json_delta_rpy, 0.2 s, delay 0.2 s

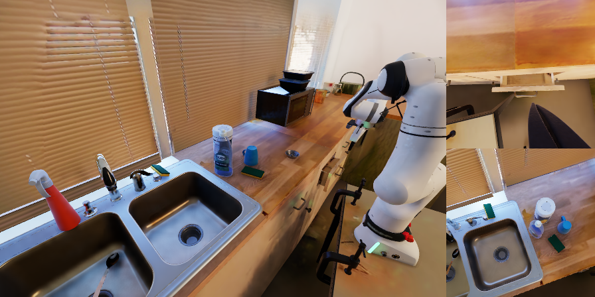R 146 -524 275, 13 -1 -99, -21 -98 -1, 0. Camera 250 736 855, 48 -73 -49, -84 -54 -1

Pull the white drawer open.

{"arm": {"position": {"x": -0.4, "y": 0.1, "z": -0.2}}}
